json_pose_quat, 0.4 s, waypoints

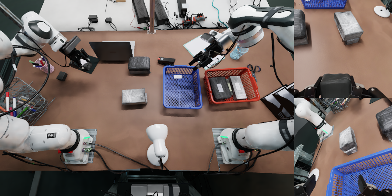R 408 -223 272, -40 74 -54, 79 -1 -61, 82. L 459 441 220, -30 -53 -80, -94 29 17, 54. Camera -11 34 933, 32 2 -95, 0 -100 -2
{"right": {"position": [0.408, -0.223, 0.272], "rotation": [0.475, -0.708, -0.519, -0.062], "gripper": 0.082}, "left": {"position": [0.459, 0.441, 0.220], "rotation": [0.296, 0.585, -0.745, 0.120], "gripper": 0.054}}

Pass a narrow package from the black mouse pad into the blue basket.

{"right": {"position": [0.399, -0.129, 0.278], "rotation": [0.555, -0.699, -0.419, -0.164]}, "left": {"position": [0.448, 0.306, 0.256], "rotation": [0.472, 0.644, -0.571, 0.188], "gripper": 0.014}}
